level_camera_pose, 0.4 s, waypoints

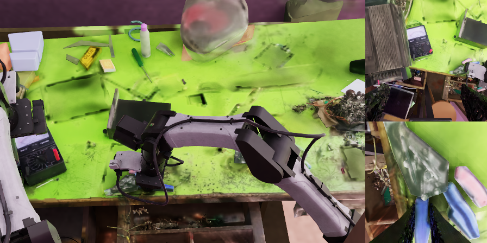R -91 1026 602, -18 98 0, 10 2 100, 20. L -335 726 559, -7 88 46, 98 -2 20, 94. Camera 1040, 0 78 62, 100 0 0
R477757400482598500510502600020 L416681390493588546598498520094

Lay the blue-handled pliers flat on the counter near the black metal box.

R477758400482598501509501600031
